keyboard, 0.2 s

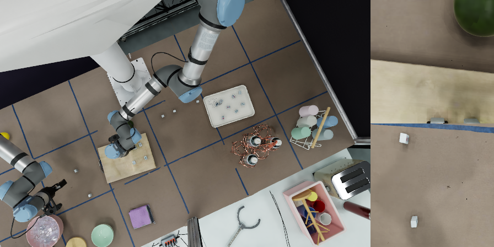R -745 1250 -241, -12 97 23, -88 0 -48, 88. L -367 1361 -44, 0 100 0, 91 0 41, 16. Camera 1396, 0 100 9, 100 0 0

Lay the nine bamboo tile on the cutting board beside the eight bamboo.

L> z14
